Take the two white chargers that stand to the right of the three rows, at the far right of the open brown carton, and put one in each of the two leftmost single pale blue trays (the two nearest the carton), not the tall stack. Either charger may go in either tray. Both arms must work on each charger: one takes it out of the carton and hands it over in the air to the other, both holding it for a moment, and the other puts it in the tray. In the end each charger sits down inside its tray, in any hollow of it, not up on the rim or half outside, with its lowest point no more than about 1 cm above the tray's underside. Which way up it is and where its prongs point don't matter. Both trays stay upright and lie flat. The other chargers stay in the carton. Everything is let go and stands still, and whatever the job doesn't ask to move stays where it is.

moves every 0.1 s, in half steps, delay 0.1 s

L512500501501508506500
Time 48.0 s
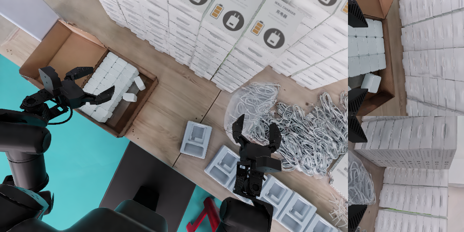C584 R580643267529527592596497471108e527634128 L436647305552558562576500436108e382631191

L522500501502518511500
L524502500501532518495
L524502500502540524495
L519504501503542530490
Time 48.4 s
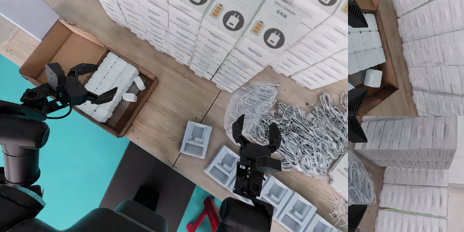C584 R580643267529527592596497471108e527634128 L440646305556563554564508424107e375627198

L520506500503544530492
L520506500502544528489
L520508500502544528492
L520506502503544527490
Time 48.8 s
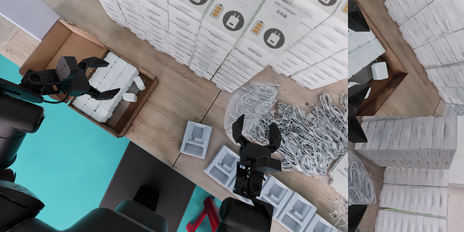C584 R580643267529527592596497471108e527634128 L445647305557574536533520408096e362614215

L518508503503544527492
L516508505504544528489
L518508503504544528492
L518508503504542528490
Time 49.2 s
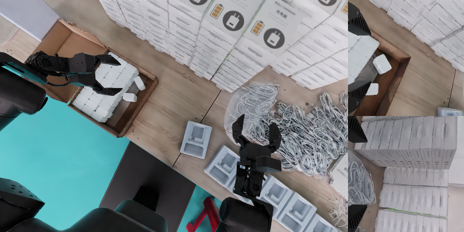C584 R580643267529527592596497471108e527634128 L449648305551584520497525403084e358599233

L518508503502542528493
L515508503502544528490
L513508507503546530492
L523506506504546528489
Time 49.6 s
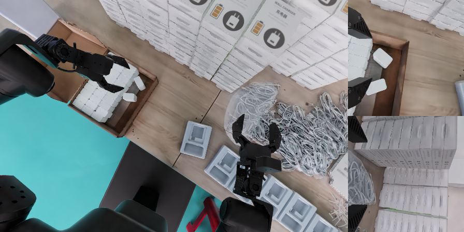C584 R580643267529527592596497471108e527634128 L452651304537593507463522410074e362587249

L529504504504544525492
L525504506504544525489
L524508505504544525492
L523508506504542525490
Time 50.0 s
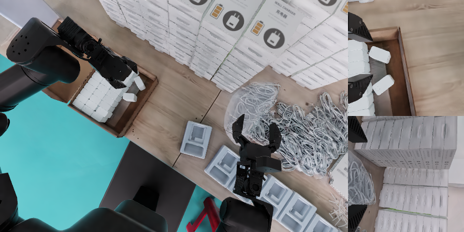C584 R580643267529527592596497471108e527634128 L456652304518598500431513429063e374597258

L521508505504542525493e560496546
L523510506503534520495e548486540
L520510507503524517500
L512506504501512508500
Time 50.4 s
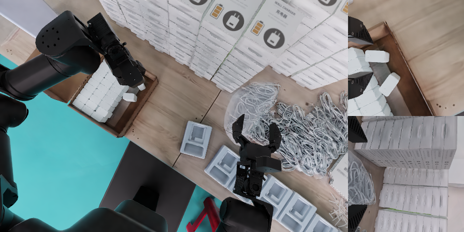C584 R580643267529527592596497471108e527634128 L460655305502600500413502450055e385598266

L506502502
hold
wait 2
L499518502500500500491
L498536503500500500491
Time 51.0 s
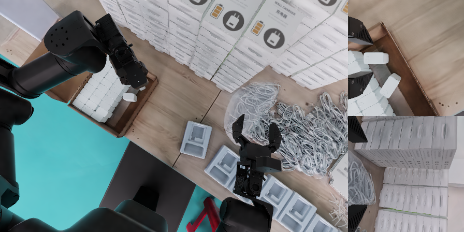C584 R580643267529527592596497471108e527634128 L462656305500600500412500453053e388599267

L496554499499500502492
L497560498e500498500
L498550496e498492503
L494532498
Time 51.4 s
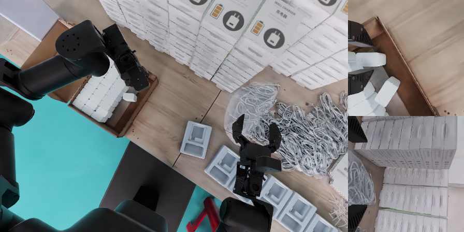C584 R580643267529527592596497471108e527634128 L462666305500600500411501453045e388599267

L497516500500498500460
L497508500498498499460
L497504498497500500466
L497504498499500502473
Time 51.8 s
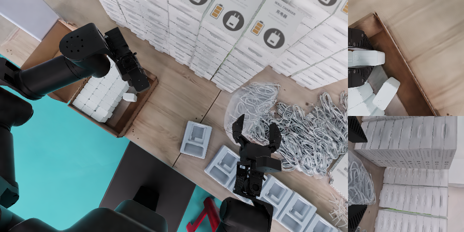C584 R580643267529527592596497471108e527634128 L461668306501600500412501453028e388599267

L497504498499500502473
L500504497500500500473
L500504497
L500504497
L500504497
L500504497
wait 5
R485494497502498501500 L500480497
R472486494502496504500 L500458497
R457482491505486511500e526484464 L506416499495496496490
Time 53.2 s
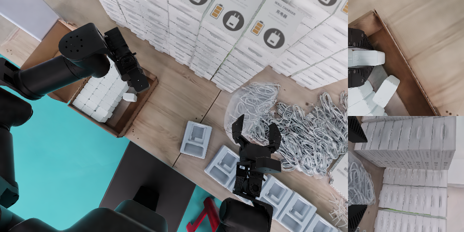C584 R579642266528527592596497472108e528634127 L460667305499600499412499453028e388598267

R451478489510478517500e543476455 L512388501491494491490
R459480485511476515500 L519396501483486483490e491456513
R459482485511474518500 L522418494473480476490e489460509
R461482486511474518500e533478467 L519434491470478476490
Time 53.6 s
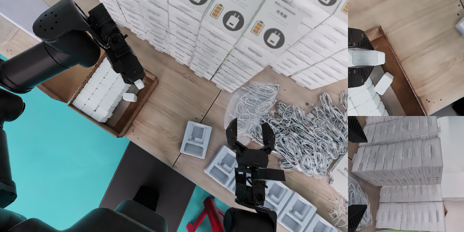C584 R568637265509521597599511488108e533630120 L463649302508599486415500447028e387593269

R463484486511476518500e542476469 L523440485468478477490
R459486485510474517492 L530446480468478477490
R459486485510474520492 L532452476468478477490
R461482486510474520486 L534458470466478475490e484488495
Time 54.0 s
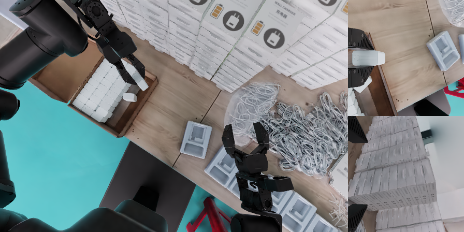C584 R559632262487512598596526509105e538627116 L468638297528590466424498435028e385591269

R462484487511474518489e525492496 L535462469466476475490e480488493
R461482489513474519486e526494499 L535468469468478479490
R457486488510474520490 L540470462466480478490
R455482490512474521486 L541472458465480477490
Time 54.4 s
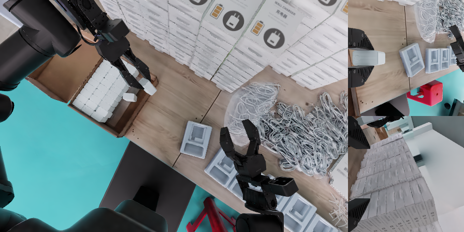C584 R550628260467499594587538531090e542626115 L477631290549572451436492424028e382591267

R457478491513472519490 L539472459466478475490
R457480491513472519485 L539472459466478475490
R457480491513474519489 L538474458466480478490
R455480490512474521485 L539476457466480478490
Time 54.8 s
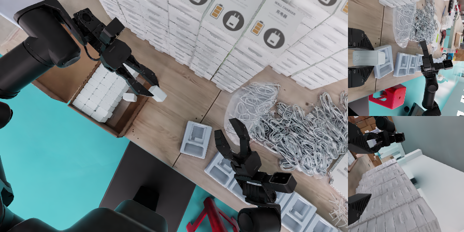C584 R540623257450484585573546551074e544627118 L485625282569547445447482417028e378594262

R455478490512472521490 L541474458466480475490
R456480493512472521486 L539474457466480475490
R456480493513472519490 L539474457465480477490
R454478492511474518489 L537472455466482475490
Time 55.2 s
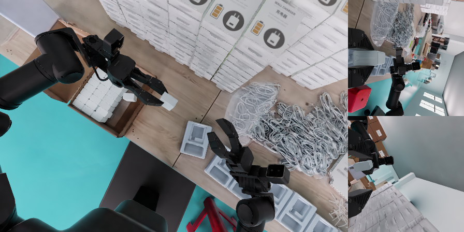C584 R531618255438468571553550568059e546629123 L494620274583520449456468416028e374598257

R454478492511476518493 L537472455466482475490e490540463
R457480491508484513500 L541472453466480475490e495546459
R462484495503492507500 L542468452466480475490
R478488496 L538470454477488484490
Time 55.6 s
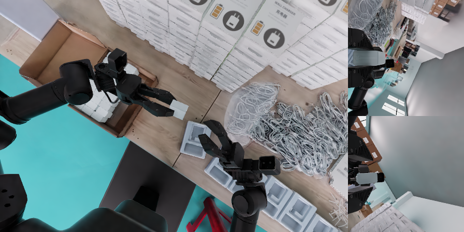C584 R522614253432458560538550578050e546632128 L503615266592494461462455419028e372605250

R491496499 L536472457487494491490
L522476476495498494490
L507486487
L500492500
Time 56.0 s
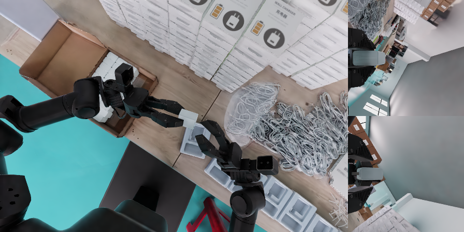C584 R520613252432457559537550579050e546632128 L508612259593486466463449422028e373610247

L500492500
L500492500
L500492500
L500492500
L500494500
hold
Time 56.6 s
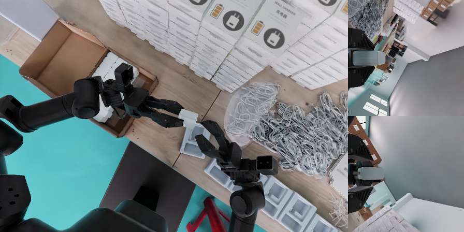C584 R520613252432457559537550579050e545632128 L508611259593485466463450422028e373610247

hold
R491494506
R482488514
R473482520
R471480523501500498500
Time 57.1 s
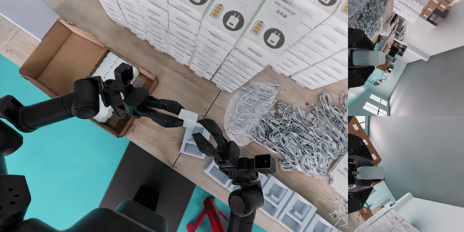C584 R518612254432457560537551578050e545632129 L508611259593485466463450422028e373610247

R476482520
R482484514
R490492507501500498460e508498503
R496496502501500498460e510496500
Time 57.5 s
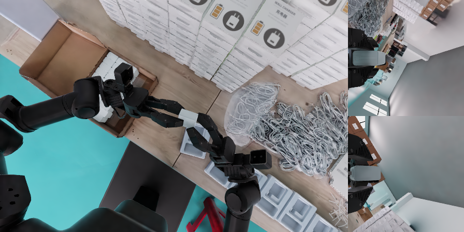C584 R513609258432457560537550578045e544633131 L508611259593485466463450422028e373610247

R500500500498500499460
R502498501500500500473
R502500501500500500473
R500500500500500500473
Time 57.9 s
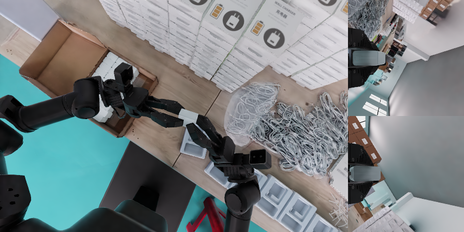C584 R513609258432458560537550578028e545633131 L508611259593485466463450422028e373610247

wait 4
L500500500500500500525
L499500502500500500525
L477500511500500500522
L458500521500500500509
R515508486 L435508535507500515500
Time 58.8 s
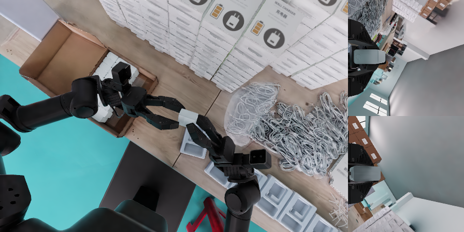C584 R513609258432458560537550578028e545633131 L506610260592484465462450422050e371607247

R530518472 L423514541513502529500
R546534457496500485490 L427512539520504537500
R551540443492498470490 L439514533522506541500
R549536439491496461490 L443516531522506541500
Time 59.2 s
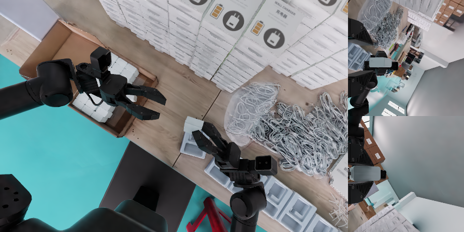C584 R519613251429463560540549578028e549629126 L491614267592508462471451418051e362590248

R542536442489494457490 L442518532525504540500
R539534442489494457490 L443522531525504540500
R538532441490494456490 L445522532522506541500
R537532438490494456490 L445522532522506541500
